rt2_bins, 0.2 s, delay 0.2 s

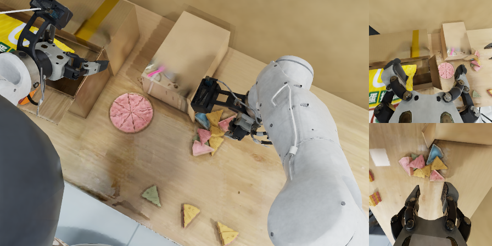R 522 -78 61, -3 30 -95, 100 9 -1, 55. L 465 253 215, 82 -10 -56, -12 -99 0, 120. Camera 154 -152 965, 33 18 -93, 48 -88 0

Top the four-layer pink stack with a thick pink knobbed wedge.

0 132 130 127 123 128 110 137 128 128 128 128 128 128 0
